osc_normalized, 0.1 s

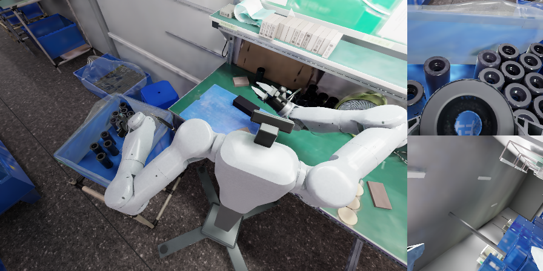R 407 90 284, 12 93 35, 52 24 -82, 76. L 81 670 68, 14 78 -61, 99 -8 12, 52. Camera -295 42 860, 51 23 -83, 40 -92 0

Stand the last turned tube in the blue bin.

[0.000, 0.000, 0.000, 0.000, 0.000, 0.000, -0.85, -0.062, 0.066, -0.133, -0.069, 0.052, 0.033, 0.17]
